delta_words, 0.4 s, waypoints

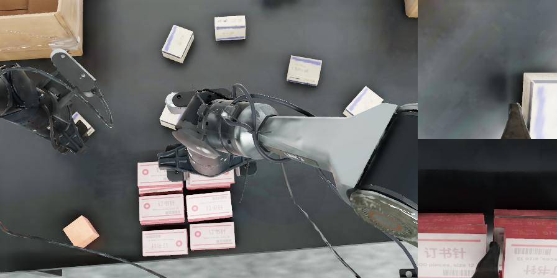R -27 804 210, 0 100 0, 100 0 7, 75. L -256 824 285, 11 99 11, 71 0 -70, 46. Camera 853, -4 95 31, 100 4 0

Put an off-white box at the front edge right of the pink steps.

R right 4 up 31 away 7 ccw 2 close 10 L down 1 near 2 tipaway 0 close 22
